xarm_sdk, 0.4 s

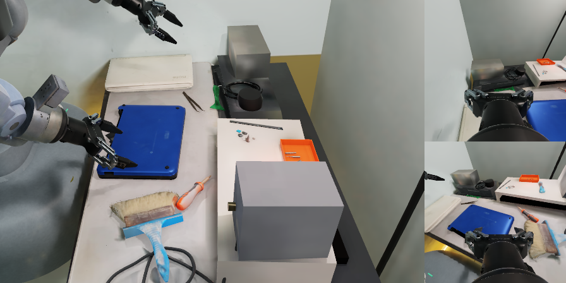R 301 -147 70, 65 36 -67, 37 -92 -14, 103. L 422 204 167, 80 -13 -58, -16 -99 0, 103. Camera 434 -839 656, 5 77 -64, 100 -7 0
right.set_servo_cartesian([301.1, -147.1, 69.7, -168.6, -46.6, 13.6])
right.set_gripper_position(846)
left.set_servo_cartesian([421.8, 203.6, 167.2, -179.8, -54.4, -9.5])
left.set_gripper_position(850)

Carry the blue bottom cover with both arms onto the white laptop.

right.set_servo_cartesian([295.2, -145.2, 67.5, -168.4, -47.1, 13.4])
right.set_gripper_position(850)
